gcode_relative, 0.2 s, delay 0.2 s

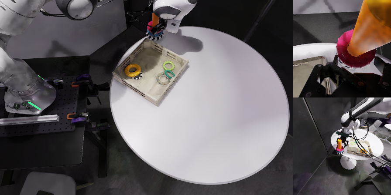R 603 382 64, -30 41 -86, 80 60 1, 88. Camera 469 -437 826, 4 45 -89, 100 -8 0

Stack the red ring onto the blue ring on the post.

G91 G1 X5.3 Y-8.1 Z2.3 A0.0 B0.0 C0.0 S88.2
